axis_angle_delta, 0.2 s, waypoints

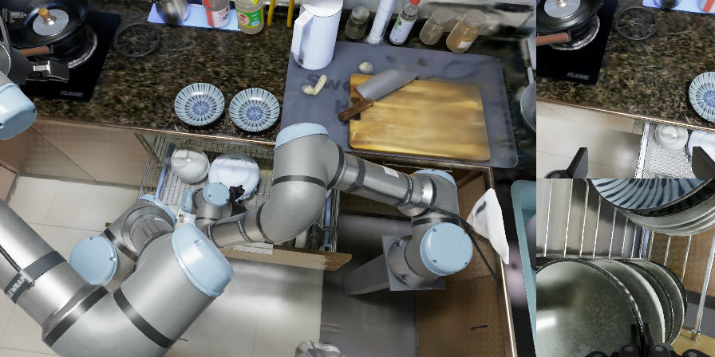R 175 -4 -176, -15 -84 -52, 7 -53 84, 6. L 372 489 415, 47 2 -88, 2 -100 -1, 88. Camera -141 21 1050, 37 -2 -93, -4 -100 1

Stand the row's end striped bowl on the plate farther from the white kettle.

right position: 0.7 1.8 2.7; rotation: 0.99 -0.13 0.00 3.8; gripper: 0.0
